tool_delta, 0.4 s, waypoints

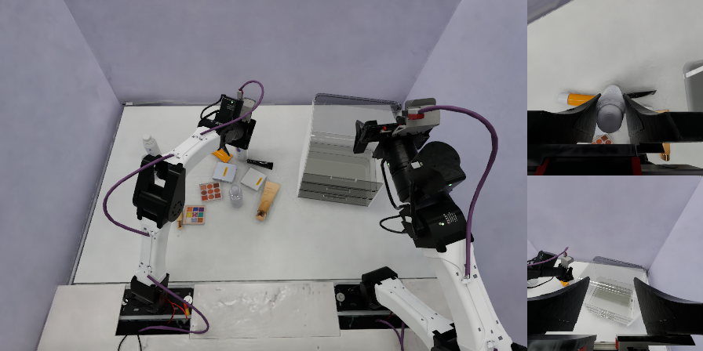R 256 501 447, -11 -7 99, 99 -5 11, 86. L -67 848 666, 28 72 63, 92 0 -40, 44. Camera 940, 1 85 52, 100 -1 0

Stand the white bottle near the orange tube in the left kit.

R500500500 L542494452502505498456
